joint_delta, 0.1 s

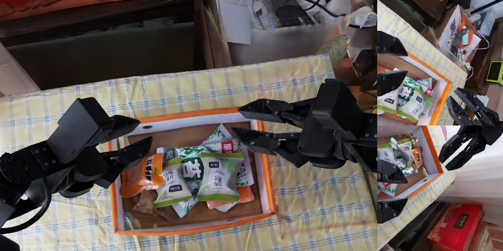R joints 17 -38 16 -121 -10 28 33, 357 -86 140, 40 71 -58, 86 -51 -2, 27. L joints 3 41 -27 -127 9 48 -30, 358 77 139, 35 -62 -70, -88 -48 -2, 27. Camera 150 32 915, 26 -4 -96, -15 -99 0

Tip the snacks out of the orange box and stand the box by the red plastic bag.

R348498584635526424629499 L326491375622454444364499
